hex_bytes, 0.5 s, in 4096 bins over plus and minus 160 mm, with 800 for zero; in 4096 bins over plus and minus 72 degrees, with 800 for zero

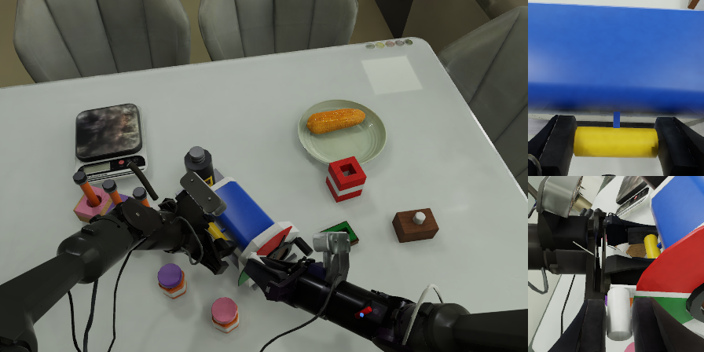R -6 608 265, -82 28 51, 51 76 41, 15. L -81 671 352, 48 79 39, 63 -1 -77, 48. Camera 743, 0 82 58, 100 0 0

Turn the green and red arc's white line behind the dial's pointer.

A259967167F68097FAFFF800800800800800800A15
